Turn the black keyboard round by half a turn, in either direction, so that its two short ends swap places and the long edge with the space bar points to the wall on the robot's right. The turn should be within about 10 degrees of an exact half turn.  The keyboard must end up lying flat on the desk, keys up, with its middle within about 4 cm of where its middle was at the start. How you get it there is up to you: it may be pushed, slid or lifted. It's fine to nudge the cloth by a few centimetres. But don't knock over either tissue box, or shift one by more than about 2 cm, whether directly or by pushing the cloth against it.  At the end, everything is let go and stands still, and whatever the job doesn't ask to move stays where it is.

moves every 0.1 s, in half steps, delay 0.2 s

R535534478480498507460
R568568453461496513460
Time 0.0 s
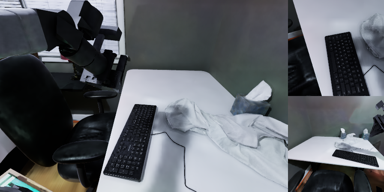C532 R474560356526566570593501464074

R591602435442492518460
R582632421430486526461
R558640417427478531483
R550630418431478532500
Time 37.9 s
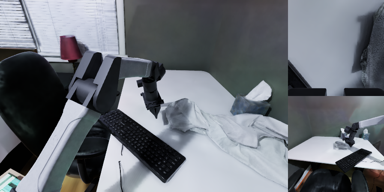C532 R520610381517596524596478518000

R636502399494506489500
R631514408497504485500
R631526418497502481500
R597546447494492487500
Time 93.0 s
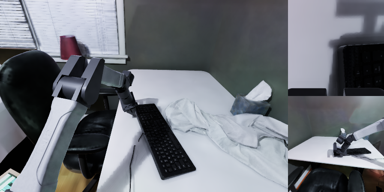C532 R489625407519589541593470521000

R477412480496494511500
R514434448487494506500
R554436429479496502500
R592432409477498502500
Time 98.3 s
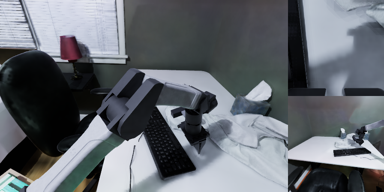C532 R557622345520597512594477526000

R438528472486500522500
R440524471486502520500
R442516471488504520500
R446506472489506516500
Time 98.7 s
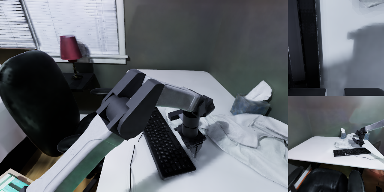C532 R553626343515599509595483528000

R446500474491508517500
R442498473491510517500
R436498470489512518500
R429500467488512522500
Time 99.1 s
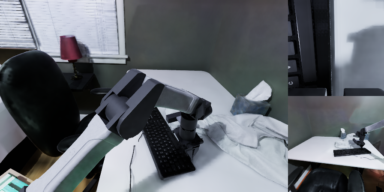C532 R550628341512599507595487527000

R423500466487514524500
R412502461487516526500
R404500460485518526500
R398500459485518526500
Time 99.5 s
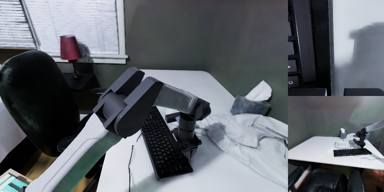C532 R547628339510599506597489523000

R399500461487518524500
R399500463487518524500
R403498466490520523500
R408498471490520521500
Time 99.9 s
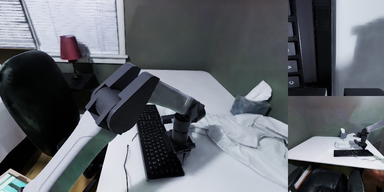C532 R538628335505600502598495517000

R410498471490520519500
R413498474491520517500
R415496476493518515500
R417496477493520515500
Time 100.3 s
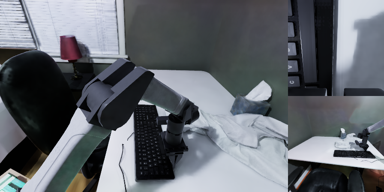C532 R530628333501600500599499510000

R416496479493520515500
R420496481494520513500
R420496483494520511500
R421496486496518511500
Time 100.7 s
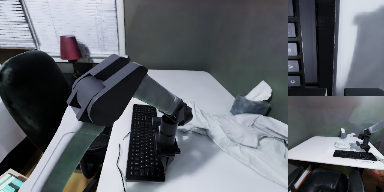C532 R522628330498600498600502503000

R423496486496518509500
R423496488496520509500
R421498488496520509500
R423498490496520509500
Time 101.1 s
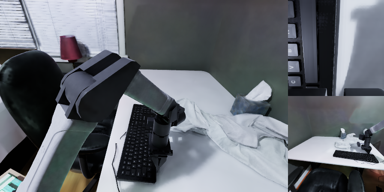C532 R515628329497600498600503496000

R423498490498520510500
R424498492499516508500
R422498492499514508500
R436498492498510510500
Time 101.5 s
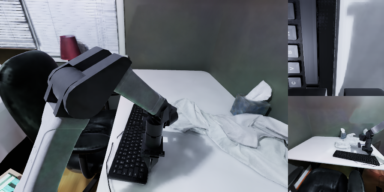C532 R508628328497600497599503490000

R450498495498508510500
R498494498500510502500
R532488502503512496500
R543470500503514496500
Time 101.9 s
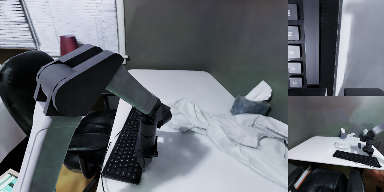C532 R503628328497600497599502487000

R547452498501516496500
R529434487496514501500
R504420478493510507500
R487400473490508508537
